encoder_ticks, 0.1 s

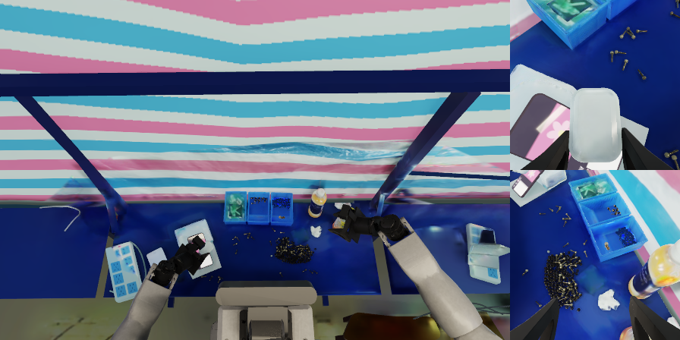R joints 15 -65 -1 121 -33 -29 47, 449 -258 257, 30 70 -64, 92 -39 1, 56. L joints -28 39 -2 -124 11 40 29, 391 220 105, 51 -49 -71, -70 -71 -2, 41. Camera 63 20 1421, 46 0 -89, -1 -100 0
2218,1304,2034,3420,1672,1714,2587,56,1727,2497,2028,634,2175,2499,2383,41

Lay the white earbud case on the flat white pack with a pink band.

2255,1294,1991,3401,1665,1706,2585,56,1666,2455,2081,611,2198,2512,2324,30
